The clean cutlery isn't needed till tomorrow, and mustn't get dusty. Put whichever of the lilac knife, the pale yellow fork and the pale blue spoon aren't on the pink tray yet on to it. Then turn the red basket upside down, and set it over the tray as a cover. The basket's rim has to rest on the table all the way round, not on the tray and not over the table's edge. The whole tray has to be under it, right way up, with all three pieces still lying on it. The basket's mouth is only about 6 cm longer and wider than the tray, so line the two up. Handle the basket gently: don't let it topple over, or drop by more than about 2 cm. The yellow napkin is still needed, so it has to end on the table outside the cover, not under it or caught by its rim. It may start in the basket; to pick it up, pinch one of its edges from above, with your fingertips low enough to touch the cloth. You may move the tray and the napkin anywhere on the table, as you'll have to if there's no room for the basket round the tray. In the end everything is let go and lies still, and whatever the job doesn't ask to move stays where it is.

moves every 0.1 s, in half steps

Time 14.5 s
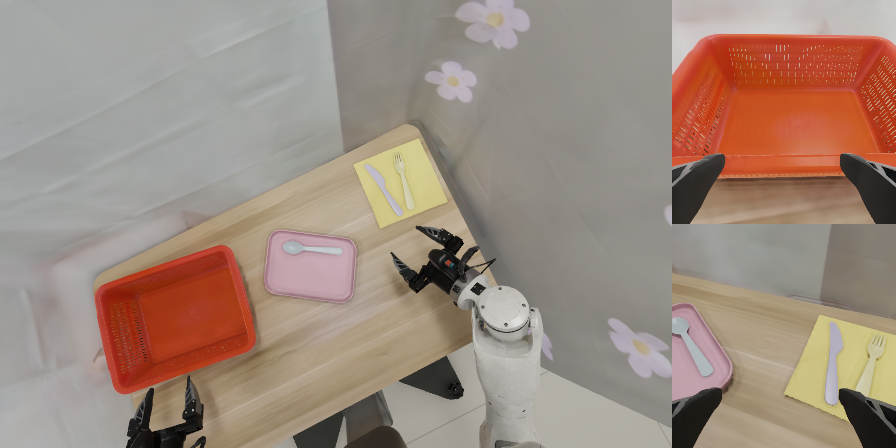C582 R539694266443561555569500572083e587681159 L409695186478560577596497529082e483680091

R504502515500502500482
R506504529500504500482
R515516558498518499461
R520528580496530498470
R519542593494540499480
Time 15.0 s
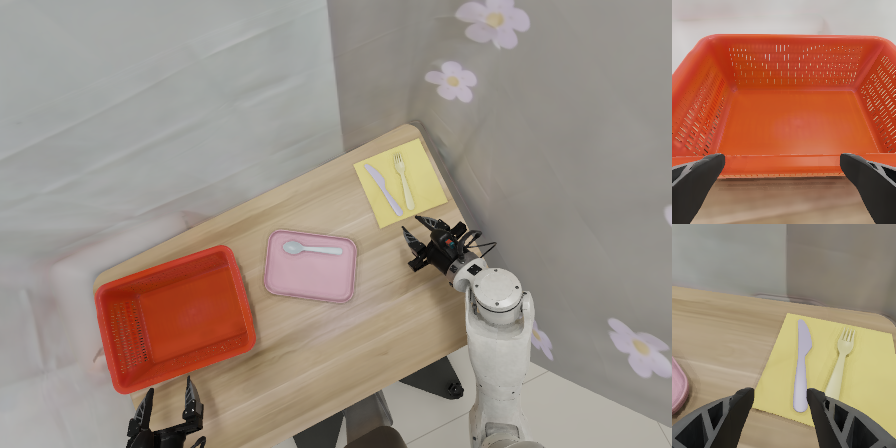C582 R543699280454563563581499559037e581684167 L409695186478560577596497529082e483680091

R519550597494548499494
R512550592494548499500e382520553
R509546584493544501500e377508555
R504532563495532502500
R502522543497522501500
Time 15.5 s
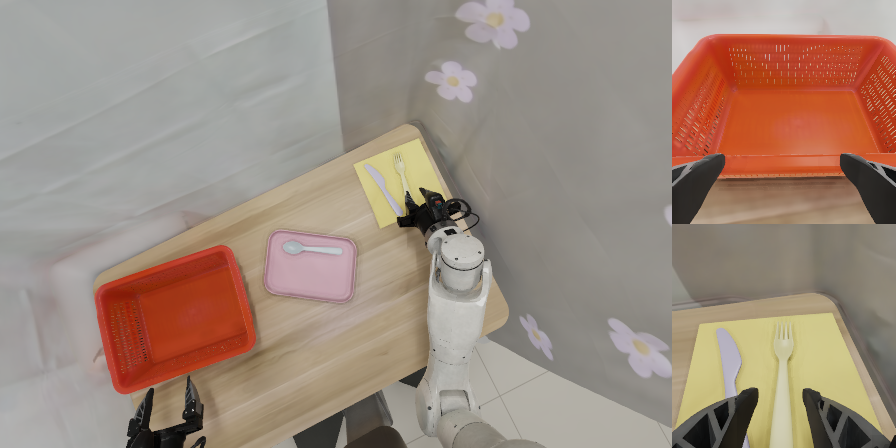C582 R548710300481566572597499526033e558687179 L409695186478560577596497529082e483680091

R501510521499510502500
R496504505
hold
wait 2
R497512505500500500492
R496520509500498500492
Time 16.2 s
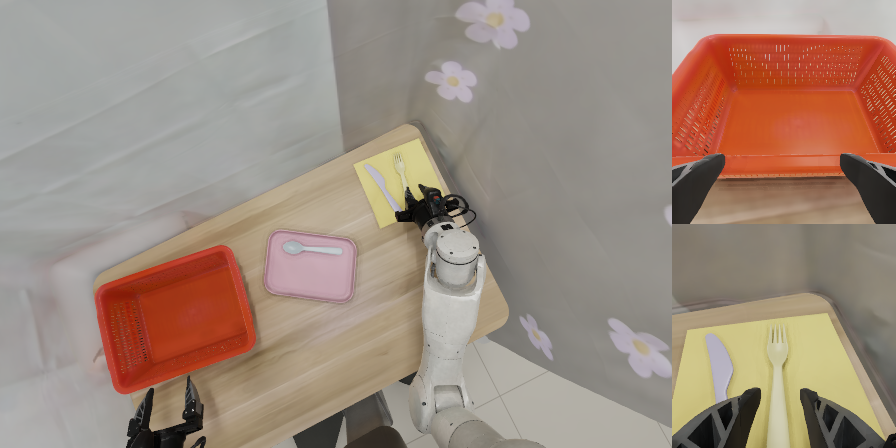C582 R548712302483566573597500523028e554687181 L409695186478560577596497529082e483680091

R492538518498498499495
R490550526e477496520
R489552528497498501500e474494523
R488548525
R493534521
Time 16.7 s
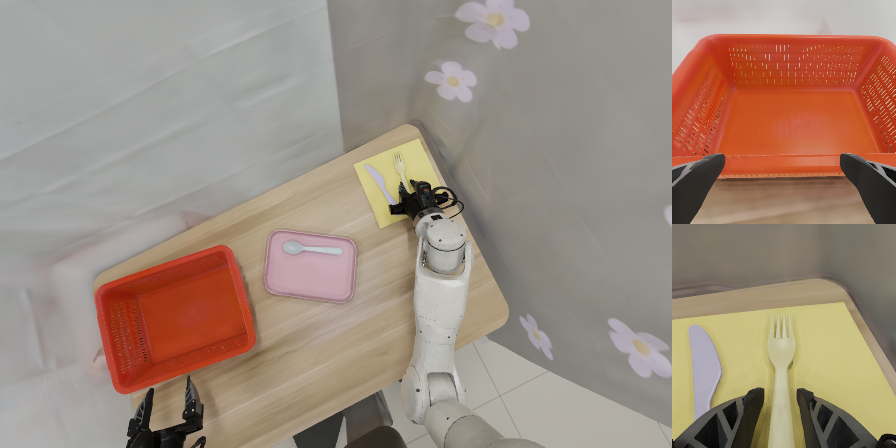C582 R545723308482567572597500525025e551686185 L409695186478560577596497529082e483680091

R495526515
R497516512
R498512508
R500504504
hold
